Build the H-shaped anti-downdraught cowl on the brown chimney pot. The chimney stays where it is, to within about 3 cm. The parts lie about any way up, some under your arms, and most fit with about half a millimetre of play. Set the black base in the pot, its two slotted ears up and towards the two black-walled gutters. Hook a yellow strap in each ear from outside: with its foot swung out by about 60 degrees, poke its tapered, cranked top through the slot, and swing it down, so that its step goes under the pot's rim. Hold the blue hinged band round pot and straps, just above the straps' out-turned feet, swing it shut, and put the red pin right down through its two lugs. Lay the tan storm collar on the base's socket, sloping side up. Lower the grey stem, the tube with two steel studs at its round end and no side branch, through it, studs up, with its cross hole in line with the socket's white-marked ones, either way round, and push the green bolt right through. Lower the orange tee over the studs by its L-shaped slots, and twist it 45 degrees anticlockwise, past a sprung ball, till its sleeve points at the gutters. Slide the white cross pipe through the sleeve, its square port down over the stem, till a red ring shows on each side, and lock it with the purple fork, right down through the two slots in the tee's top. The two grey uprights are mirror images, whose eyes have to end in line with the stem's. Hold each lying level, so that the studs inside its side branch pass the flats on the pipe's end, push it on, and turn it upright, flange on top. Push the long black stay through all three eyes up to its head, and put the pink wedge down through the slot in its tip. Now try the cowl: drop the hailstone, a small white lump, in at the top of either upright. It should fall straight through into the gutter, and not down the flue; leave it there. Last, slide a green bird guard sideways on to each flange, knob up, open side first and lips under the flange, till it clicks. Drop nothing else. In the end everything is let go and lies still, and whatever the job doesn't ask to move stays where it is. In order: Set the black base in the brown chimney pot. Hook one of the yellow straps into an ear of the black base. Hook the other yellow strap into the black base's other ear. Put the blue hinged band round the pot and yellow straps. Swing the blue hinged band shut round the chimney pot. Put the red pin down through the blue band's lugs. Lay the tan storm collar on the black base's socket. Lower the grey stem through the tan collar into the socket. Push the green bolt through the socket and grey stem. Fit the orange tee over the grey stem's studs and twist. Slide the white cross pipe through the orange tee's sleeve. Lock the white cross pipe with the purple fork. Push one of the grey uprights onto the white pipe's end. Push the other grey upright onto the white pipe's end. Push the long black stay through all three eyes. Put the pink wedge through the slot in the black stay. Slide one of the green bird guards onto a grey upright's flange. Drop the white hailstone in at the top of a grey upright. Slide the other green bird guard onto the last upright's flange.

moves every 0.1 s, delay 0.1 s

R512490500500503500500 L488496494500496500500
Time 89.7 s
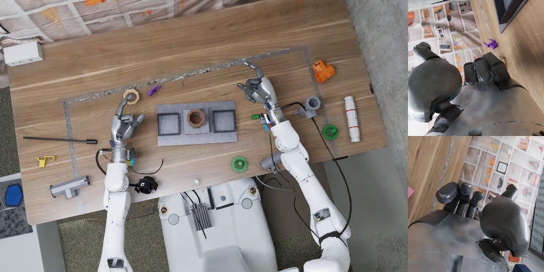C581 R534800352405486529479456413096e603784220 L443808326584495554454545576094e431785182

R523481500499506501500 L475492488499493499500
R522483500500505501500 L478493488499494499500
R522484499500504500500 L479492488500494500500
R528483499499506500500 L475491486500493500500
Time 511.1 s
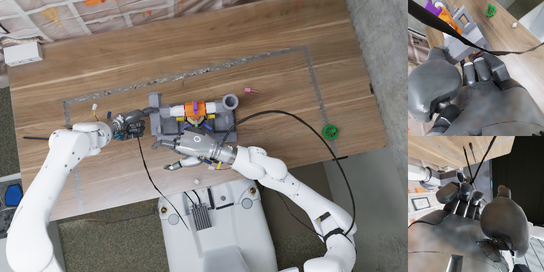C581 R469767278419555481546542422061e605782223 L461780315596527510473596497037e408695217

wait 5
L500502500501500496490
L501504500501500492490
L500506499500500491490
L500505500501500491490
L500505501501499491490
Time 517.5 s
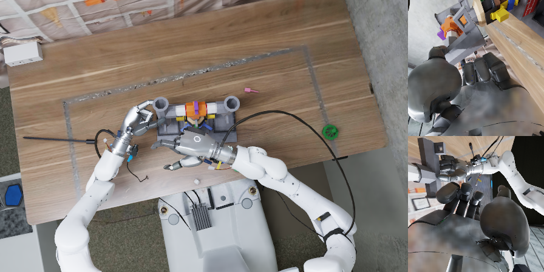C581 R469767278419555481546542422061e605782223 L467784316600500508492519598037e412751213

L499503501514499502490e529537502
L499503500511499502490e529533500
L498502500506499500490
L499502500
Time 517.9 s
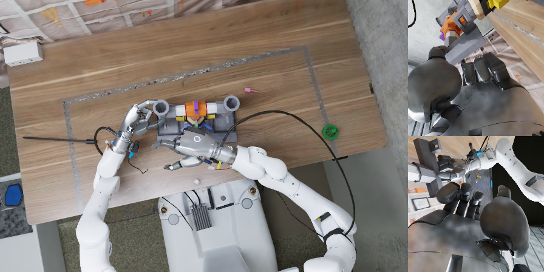C581 R469767278419555481546542422061e605782223 L467785316600501509491501600037e422763215

hold
hold
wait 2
L500500500499500500490
L500500500497500500490
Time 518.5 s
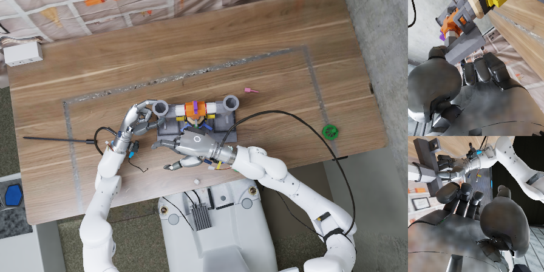C581 R469767278419555481546542422061e605782223 L467785316600500509491500600037e424764215

L500501500496500500490
L501501500497500499490
L501500500e495501494
Le497502495
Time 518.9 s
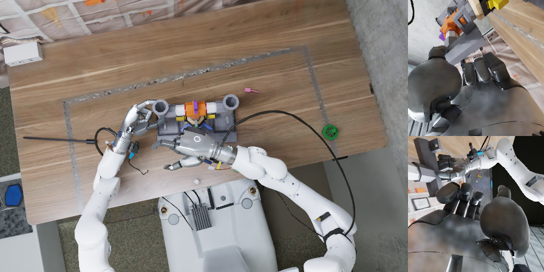C581 R469767278419555481546542422061e605782223 L467785317600500510490504599037e421762214

hold
hold
hold
L500500500500500500514
L501500501
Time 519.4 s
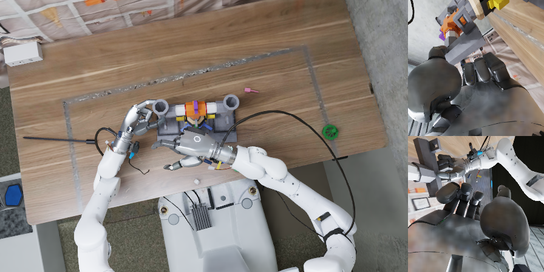C581 R469767278419555481546542422061e605782223 L467785317600500510490504599037e421763213

L500500502500500500508
L500500503
L498500503500499500506
L499500503500499500508
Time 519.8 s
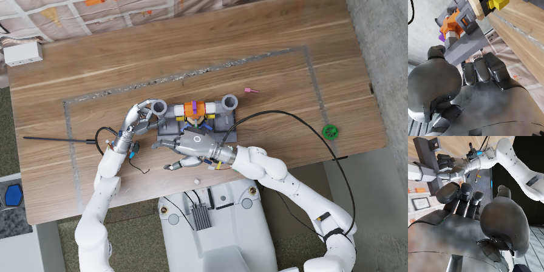C581 R469767278419555481546542422061e605782223 L467785317600500509491504599044e421763213

L499500502500499500511e501506495
L499499501500500500508e501506494
L494496503
L495496503
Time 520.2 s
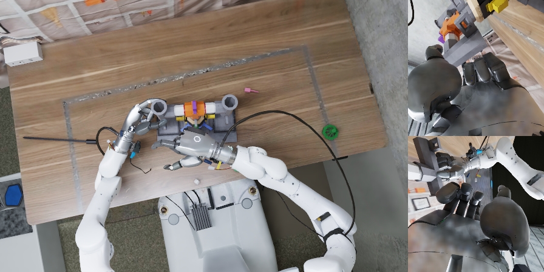C581 R469767278419555481546542422061e605782223 L468785317600500509491505599054e421765212

L497499501
hold
hold
L498500501
L498500501
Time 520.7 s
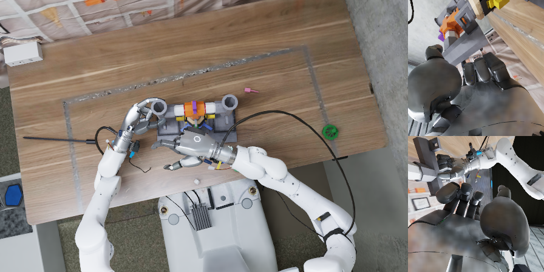C581 R469767278419555481546542422061e606782222 L467785317600500509491504599054e421765212

hold
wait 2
R508504502502504502500 L490495496
R516507503504509504500 L480491492
R523513501505512504500 L469488489500499502500
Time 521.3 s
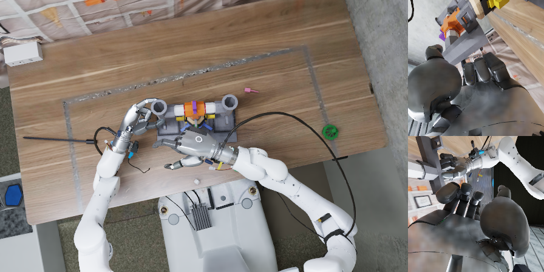C581 R471767279417553486542545422061e607782220 L465784316600500509491505599054e420764211

R525514500506513504500 L467488488500500503500
R520512500504510503500 L474490491500500503500
R521515502504511503500 L482500494500500509500
R526516506506514505500 L485508495500501516500e489490492
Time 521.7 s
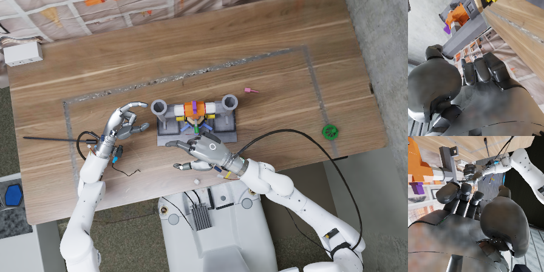C581 R479770280413549505526554420061e612784208 L454781312599505510490504599054e413759206

R528523509506515505500 L481511498500501519500e488488493
R527527512506516505500 L477508501501499518500
R524529517506515505500 L480508500501499518500
R522530519505514505500 L482509499500500517500
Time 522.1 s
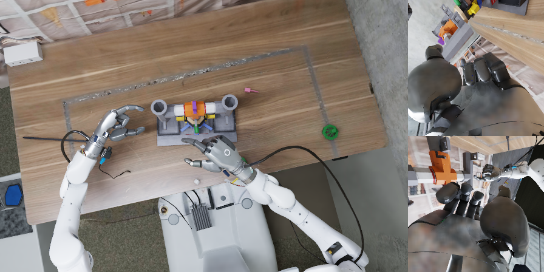C581 R489777285413540528505565424061e614785197 L448786311595530508491502600054e408754204

R514523514503510503500 L489506499500500512500
R513522514503510503500 L490506500500500512496
R516523518506511504500 L489509498500500514500
R513523515504509503500 L488505500500500511500
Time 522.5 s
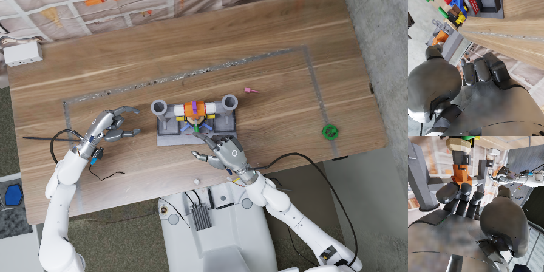C581 R496785291416532545489570430061e610787192 L444791310587549507492500600053e405748203

R510520513502508502500 L488505499500500512500
R509515513503508503500 L488511497500501517500
R506511509502505502500 L483510498500500519500
R501506503 L484507499501500518500
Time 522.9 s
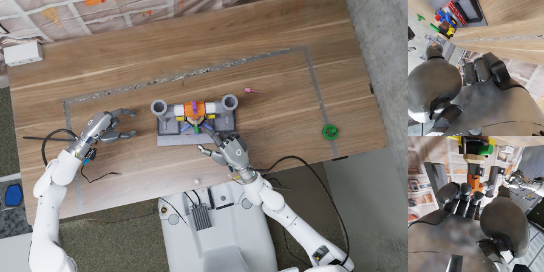C581 R501791297421526556478573435061e605790192 L439796308574567506493499600052e401742200

L486507498501501518500
L486509498500501518500
L486508499500501518500
L487509498501501518500
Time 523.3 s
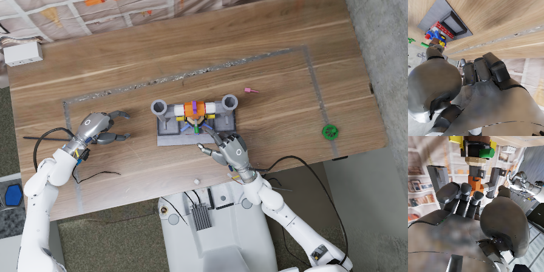C581 R501792297421526556478573435061e604790192 L432801307554584505495498600052e398736196

L488509498501501518495e494491486
L488509497500501518495
Re496502495 L488508498501501518500
Re495502495 L488508498501501519500
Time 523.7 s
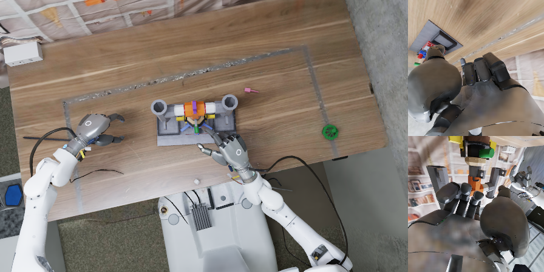C581 R501792297421526556478573436061e604790192 L426807306529596504497497600047e396732192

R502501501 L489509498500501518500
R502501501 L489509498500501518500
L489511497500501518500
L489511496500501518500
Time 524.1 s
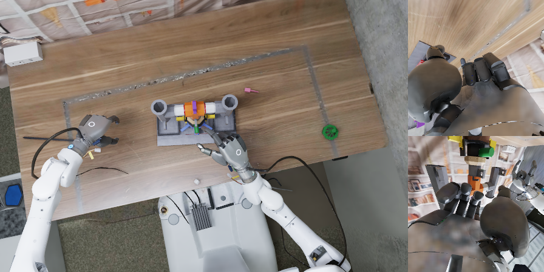C581 R501792297421525556478573436061e603791191 L420812305502600504499496600047e395729189

L490512496500501518496
L489512496500501518500
L490513496500501518500
L489514495499501518500
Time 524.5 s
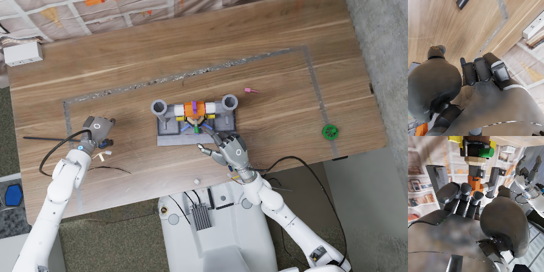C581 R501792297421526556478573435061e603791191 L414817304475597504501496600043e394729187

L490515494499501518500
Re496502495 L492515495499502518500
Re495502495 L492516495499502518500
L492516495499501518500
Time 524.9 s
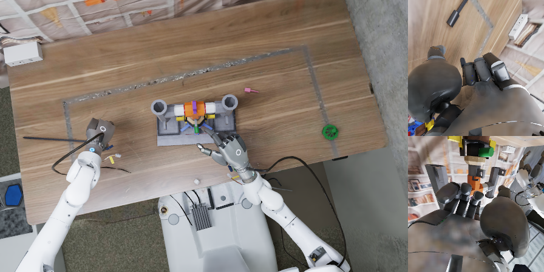C581 R500792297421526556478573436061e602791190 L408822303449586505504497600043e395731188

R501502501 L491517494499501518500
L493517494499501516500
L496513495499500509500
L496510496499500508500
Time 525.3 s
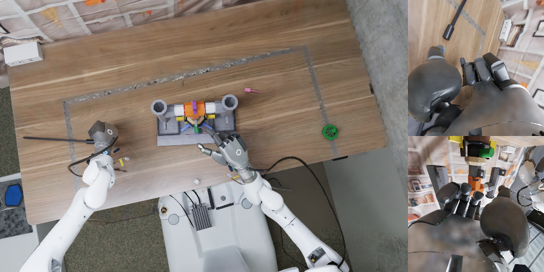C581 R501792297421526556478573435061e601791190 L403827302430571505505498600043e396735191

L493507498500501509500e503511501
L495509497499501508500e503512501
L495509496499500507500
L497504499500500505500
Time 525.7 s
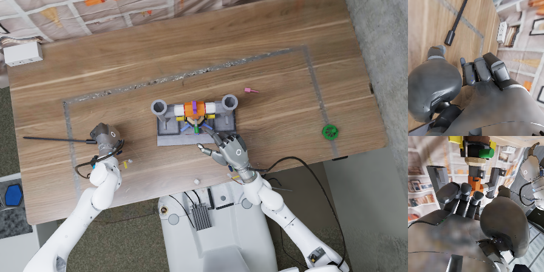C581 R501792297421526556478573435061e601791190 L401830301422563505506500600043e397738192

L497505499500500505500
L495505498500500506500
L496507497500500506500
Re496501496 L498505498500500504500
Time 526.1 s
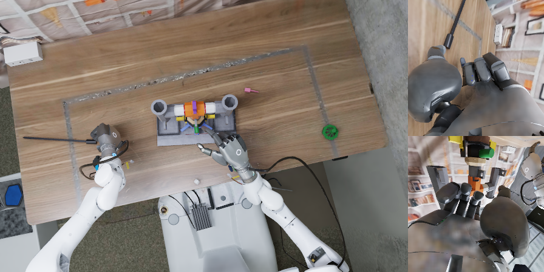C581 R501792297421526556478573435061e601791190 L399831301417556505506499600043e398741194

Re496501496 L500504498
hold
R502502500
hold
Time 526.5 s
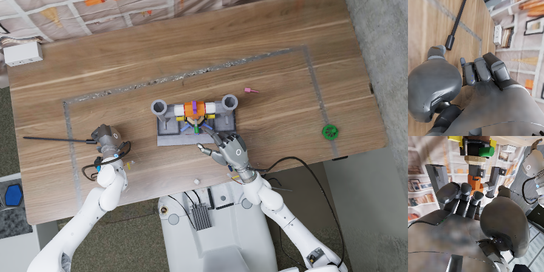C581 R501792297421525556478573436061e600792189 L399832300416554505506500600043e399742194

hold
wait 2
L494508501499501500500
L489515501
L491513499
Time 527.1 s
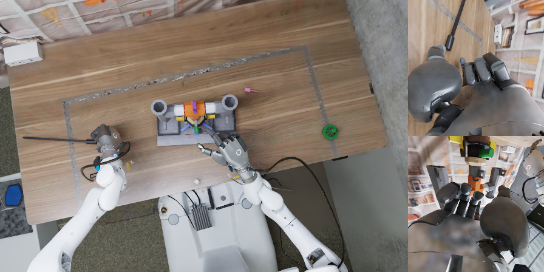C581 R501792297421526556478573435061e600791189 L398834301416554506507500600043e399742194

L494512499
L495511501
L494510500
L495509499
